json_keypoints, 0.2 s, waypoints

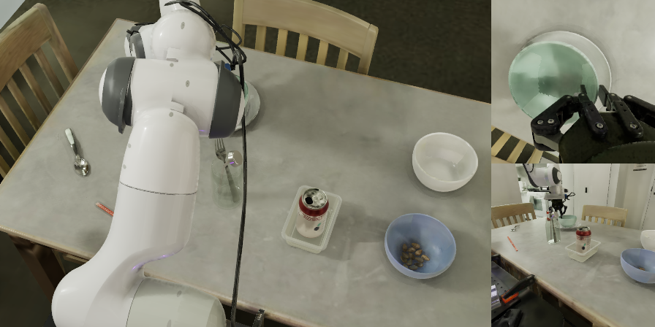R 685 198 66, 4 -7 -100, -51 86 -8, 27. Camera -290 -264 1227, 56 19 -80, 32 -95 0
{"arm": {"points": [680.7, 206.4, 185.5, 696.9, 178.2, 67.7, 673.1, 218.6, 64.1]}}

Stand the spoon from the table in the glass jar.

{"arm": {"points": [677.1, 207.9, 203.3, 692.4, 180.2, 85.3, 669.0, 219.9, 82.0]}}
